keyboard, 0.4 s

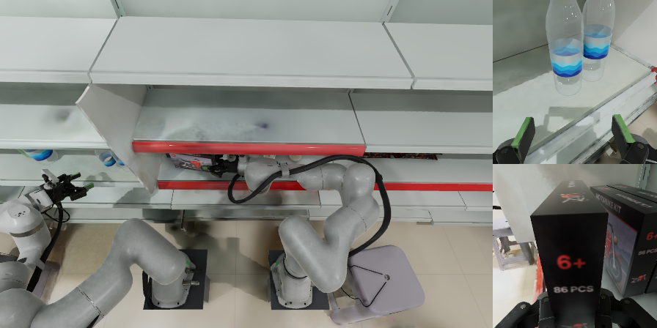R -168 976 617, -97 20 17, 18 2 98, 33. L -699 973 523, 52 40 75, 83 -2 -56, 86. Camera 1054, 2 84 53, 100 -2 0

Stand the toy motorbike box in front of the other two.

R> a26 f3 w8 i1 q2 l1 x33 L> x1
